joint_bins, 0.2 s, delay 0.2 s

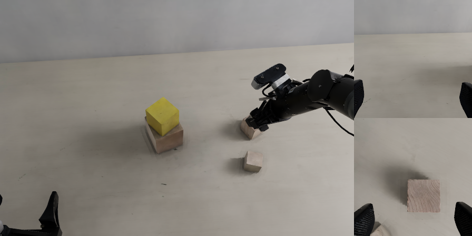R joints 7 100 -61 22 34 -43, 390 -219 119, 37 25 -89, 53 -85 -2, 83. L joints -6 0 1 4 20 -1, 176 296 187, 96 -2 -27, -3 -100 -3, 100. Camera 0 23 710, 55 -3 -84, -6 -100 0

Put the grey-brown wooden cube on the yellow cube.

125 127 132 133 126 121 215 128 128 128 128 128 128 255
